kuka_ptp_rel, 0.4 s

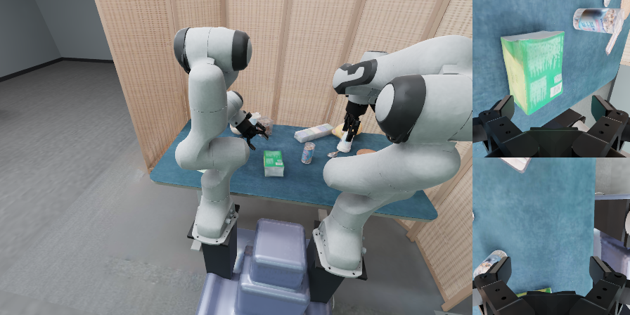R joints 0 -40 0 -154 1 113 45, 323 -245 295, -4 1 -100, -100 0 4, 85. L joints 20 -3 -16 -151 -57 118 -3, 368 127 153, -10 -74 -66, 12 -67 73, 85. Camera -571 23 809, 76 19 -62, 24 -97 0

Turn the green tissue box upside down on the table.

END
